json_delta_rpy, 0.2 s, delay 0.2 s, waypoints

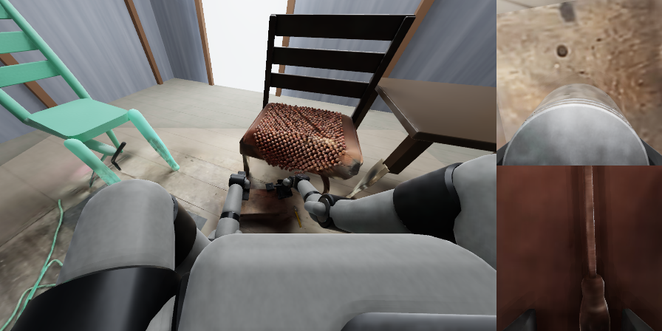R 545 -127 15, 7 19 -98, 99 10 10, 40. L 511 100 64, 34 -4 -94, -13 -99 0, 53. Base. Camera 61 60 764, 70 0 -72, 0 -100 0

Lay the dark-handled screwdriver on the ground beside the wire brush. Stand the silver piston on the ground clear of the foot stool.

{"right": {"position": {"x": 5.8, "y": -0.8, "z": 4.7}, "rotation": {"roll": -0.3, "pitch": -1.4, "yaw": 0.1}}, "left": {"position": {"x": -0.3, "y": 0.0, "z": -0.4}, "rotation": {"roll": 0.3, "pitch": 0.2, "yaw": -0.3}, "grip": 0.13}}
